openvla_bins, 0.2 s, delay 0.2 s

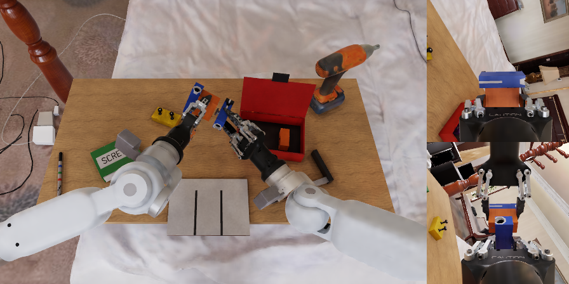R 27 -67 785, -61 -73 31, 35 -60 -72, 30. L -20 -89 780, 40 -59 70, 35 -60 -72, 60. Camera 987, -1 -50 -87

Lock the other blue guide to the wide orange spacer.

124 126 128 128 128 128 46 128 128 128 128 128 128 121
